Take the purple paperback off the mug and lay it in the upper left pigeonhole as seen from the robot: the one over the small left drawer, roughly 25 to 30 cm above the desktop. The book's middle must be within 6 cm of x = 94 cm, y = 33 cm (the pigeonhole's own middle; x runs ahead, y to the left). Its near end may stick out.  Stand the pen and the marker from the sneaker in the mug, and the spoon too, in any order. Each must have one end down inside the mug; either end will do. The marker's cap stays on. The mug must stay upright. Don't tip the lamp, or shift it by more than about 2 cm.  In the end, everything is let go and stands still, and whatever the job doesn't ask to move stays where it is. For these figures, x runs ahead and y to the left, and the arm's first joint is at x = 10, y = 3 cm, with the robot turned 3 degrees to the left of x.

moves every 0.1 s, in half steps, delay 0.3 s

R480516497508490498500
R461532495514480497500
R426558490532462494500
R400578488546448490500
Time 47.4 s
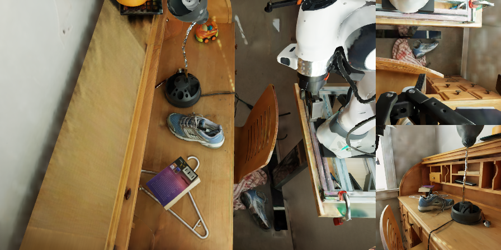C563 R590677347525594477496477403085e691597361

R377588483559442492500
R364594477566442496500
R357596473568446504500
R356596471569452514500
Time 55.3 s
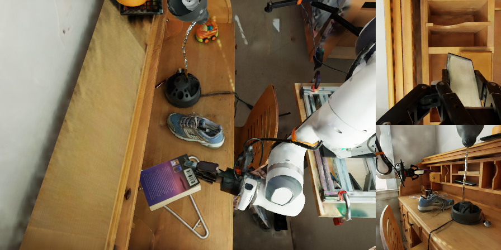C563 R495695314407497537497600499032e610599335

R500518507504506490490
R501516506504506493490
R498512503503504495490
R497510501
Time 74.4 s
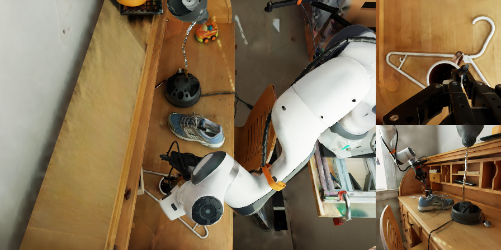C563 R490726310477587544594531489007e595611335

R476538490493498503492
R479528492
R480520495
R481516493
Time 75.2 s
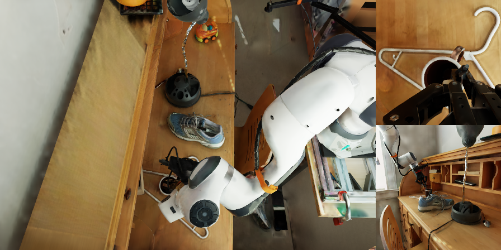C563 R488733309476587543594531489007e591615334

R495506497
hold
hold
R503496499
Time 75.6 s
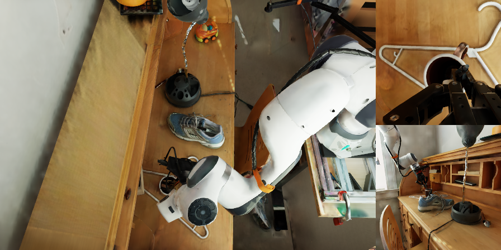C563 R486736308476588541594532488007e590616334

R503498499
R504498500
R503498502
R503498502
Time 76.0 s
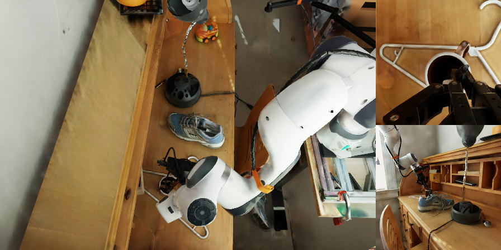C563 R486736308475588541594532489007e589617334

R502498504
R503498502
R503498502
R503498502
R503498502
R503498502
R503498502
R503498502
R503498502
R503498502503500499522
R503498502503500499522
R503498502503500499521
R502498501500500500513
R502498501500500500505
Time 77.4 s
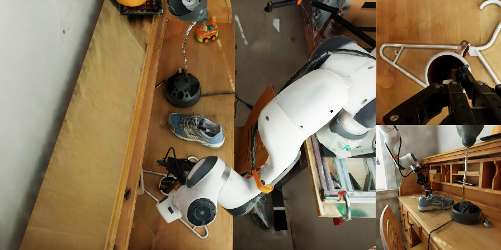C563 R486736308475588541594532489012e589617334

hold
hold
hold
hold
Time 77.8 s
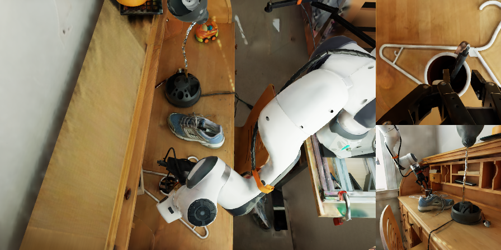C563 R486736308475588541594532489029e589616334

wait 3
R509476494
R515450488
R524426484497504501500
R530408481494508501500
R544414508483522501500
R554426535474536500500
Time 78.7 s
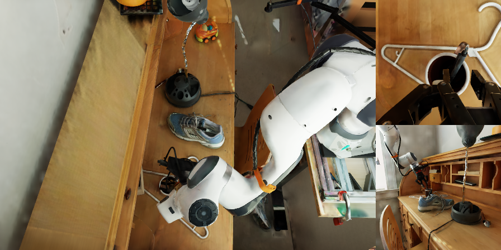C563 R487732308475587542594532489029e591614334

R565448582460552501500
R572466617451562500500
R572484635444570503500
R569494643444574508500
